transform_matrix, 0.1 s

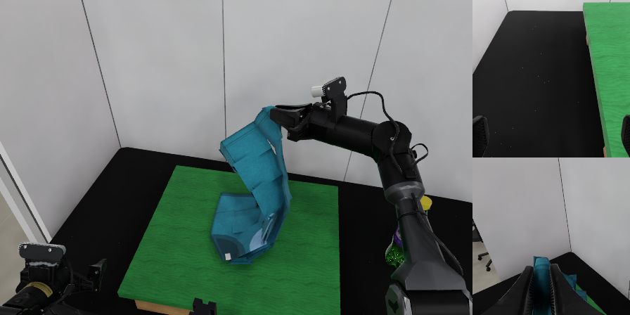R 347 -57 465, 42 90 -11, 88 -43 -18, 11. L 107 316 204, 86 6 -51, 6 -100 -2, 101. Camera -265 -93 877, 74 15 -66, 19 -98 0
right matrix: 0.211 0.884 0.417 0.347 0.020 -0.430 0.903 -0.057 0.977 -0.182 -0.108 0.465; gripper: 0.011
left matrix: 0.506 0.064 0.860 0.107 0.015 -0.998 0.065 0.316 0.862 -0.020 -0.506 0.204; gripper: 0.101

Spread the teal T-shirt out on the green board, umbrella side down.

right matrix: 0.119 0.805 0.581 0.365 -0.081 -0.575 0.814 -0.102 0.990 -0.144 -0.004 0.525; gripper: 0.000
